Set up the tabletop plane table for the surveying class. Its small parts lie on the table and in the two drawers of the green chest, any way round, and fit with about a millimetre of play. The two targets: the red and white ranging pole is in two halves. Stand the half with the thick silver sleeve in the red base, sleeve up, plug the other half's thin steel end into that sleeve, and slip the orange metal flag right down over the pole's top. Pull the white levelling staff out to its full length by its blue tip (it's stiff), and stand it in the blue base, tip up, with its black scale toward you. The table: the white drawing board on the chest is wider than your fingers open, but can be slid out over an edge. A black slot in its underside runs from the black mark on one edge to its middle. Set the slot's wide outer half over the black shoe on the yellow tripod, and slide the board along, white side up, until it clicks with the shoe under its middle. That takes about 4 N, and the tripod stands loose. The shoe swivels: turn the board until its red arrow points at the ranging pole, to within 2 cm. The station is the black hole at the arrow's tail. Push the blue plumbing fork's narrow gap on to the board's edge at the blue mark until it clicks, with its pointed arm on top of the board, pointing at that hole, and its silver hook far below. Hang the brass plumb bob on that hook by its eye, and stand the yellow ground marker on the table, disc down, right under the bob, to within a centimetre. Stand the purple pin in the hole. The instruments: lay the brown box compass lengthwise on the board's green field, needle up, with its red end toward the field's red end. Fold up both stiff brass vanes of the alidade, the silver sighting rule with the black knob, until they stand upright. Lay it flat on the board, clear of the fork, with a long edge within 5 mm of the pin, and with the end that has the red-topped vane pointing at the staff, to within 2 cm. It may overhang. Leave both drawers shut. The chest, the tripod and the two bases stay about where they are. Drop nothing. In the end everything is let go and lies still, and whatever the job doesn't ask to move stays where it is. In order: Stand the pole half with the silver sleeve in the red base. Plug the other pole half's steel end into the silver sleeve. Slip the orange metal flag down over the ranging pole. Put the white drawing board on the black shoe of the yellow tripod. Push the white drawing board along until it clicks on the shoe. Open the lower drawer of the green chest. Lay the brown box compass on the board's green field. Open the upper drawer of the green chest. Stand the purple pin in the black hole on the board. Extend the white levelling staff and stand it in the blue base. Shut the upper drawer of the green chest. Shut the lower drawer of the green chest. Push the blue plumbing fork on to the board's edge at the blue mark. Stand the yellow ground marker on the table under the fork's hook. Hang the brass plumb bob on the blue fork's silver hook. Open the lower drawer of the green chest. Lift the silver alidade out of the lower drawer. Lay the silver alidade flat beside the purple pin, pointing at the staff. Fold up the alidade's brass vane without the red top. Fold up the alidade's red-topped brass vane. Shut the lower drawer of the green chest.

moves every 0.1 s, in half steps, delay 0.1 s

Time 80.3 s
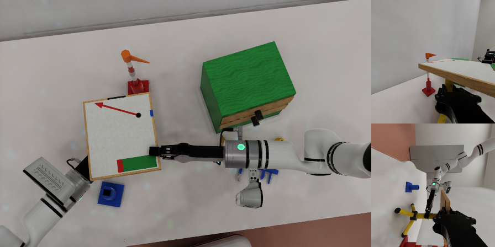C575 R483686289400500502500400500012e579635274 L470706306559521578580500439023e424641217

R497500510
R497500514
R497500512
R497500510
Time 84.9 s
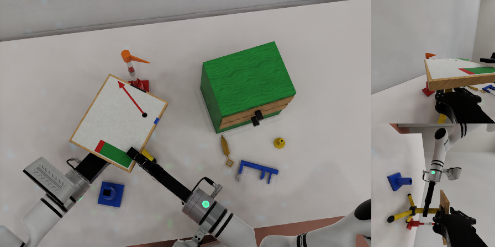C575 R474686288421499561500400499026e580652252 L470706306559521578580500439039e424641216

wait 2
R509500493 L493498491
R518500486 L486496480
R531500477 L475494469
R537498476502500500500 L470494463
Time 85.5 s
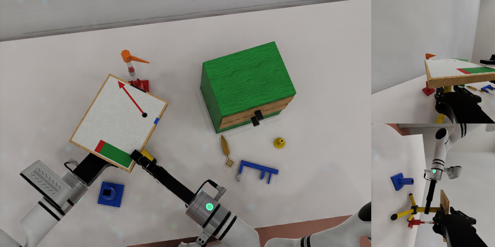C575 R478686286421500561500400500026e582652251 L469704303559520578580500439039e420639213

R537498490513502493500 L464492458492496503500
R536496506523502488500 L465488454483494504500
R533496515530502485500 L457486453471490509500
R532498519534504481500 L451486453465488512500
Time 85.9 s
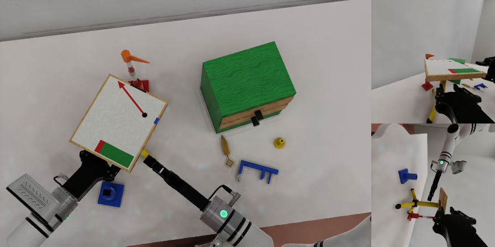C575 R484685286421497561492401485026e586652250 L464702294556530577582494442039e410631204

R532496519534504481500 L452482455465488512500e443414444
R530496519534504481500 L452486459464486514500e459422452
R532496521534504481500 L462486460466486515500
R532496519532502481500 L463486464465484512500
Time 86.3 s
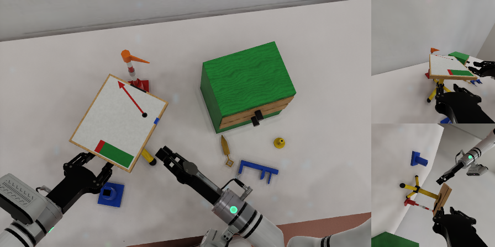C575 R491685290422492562478410461026e589651251 L458697286547552571587487452040e400615195

R532496517532504481500 L465484470465482512500
R530496517532506479500 L468482475467484513500
R530498517531506477500 L472484477467484513500
R532496519530506479500 L473484485466482515500
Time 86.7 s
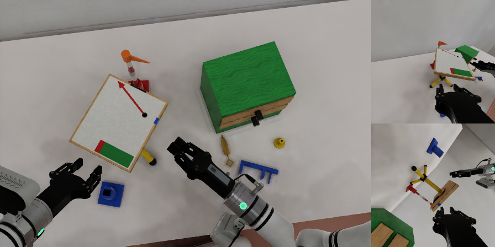C575 R497684293423490563463426443026e591650251 L452693282533572561593484468040e397606195

R532494521530506479500 L481480494468482515500
R530496519531506477500 L482478498470484515500
R532496519529506477500 L483474506472484515500
R532496517529506477500 L485474512472482515500
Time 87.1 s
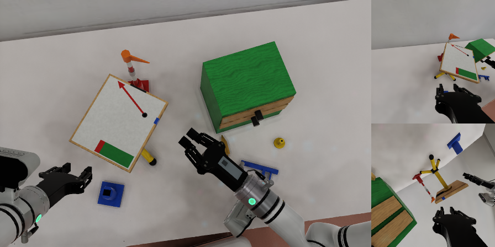C575 R503684298424489564450448431026e594648252 L448689280518587545598487486040e397601207

R532494517529506477500 L488472519474484515500
R531494515527506475500 L489472525474482517500
R531494515527508475500 L496474524480484514500
R531496515527508475500 L502478520485490511500
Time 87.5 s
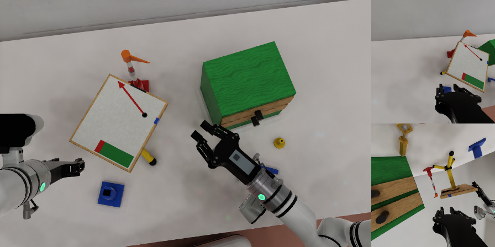C575 R509683301425490565439474425026e598646253 L445684284503595530600497501040e401596224

R531496515525506474500 L499490508489496505500
R531494515525506474500e515484514 L502496504
R531496515525506474500e515484514
R529494515525506472500
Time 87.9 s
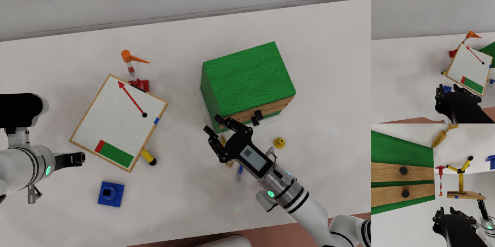C575 R515682304426492567433501426026e602643254 L445683285500597526600499503040e404594230

R529494513523504470500
R529496513521504472500
R519498510512502483500
R515498508510502485500
